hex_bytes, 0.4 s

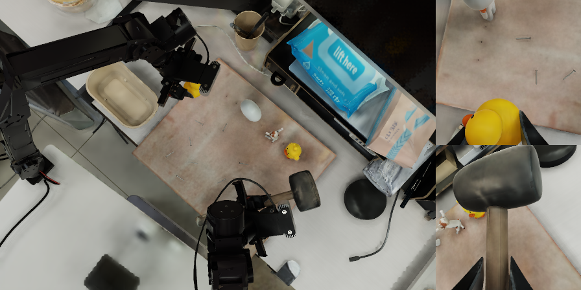R 113 909 38, 56 66 49, 31 38 -87, 20. L -55 927 308, 41 89 -18, -42 0 -91, 39. Camera 1022, 0 98 18, 100 0 0

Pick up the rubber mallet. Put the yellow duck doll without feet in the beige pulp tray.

8A783080F84D84D637FFD6068E572377C7EB908FFF
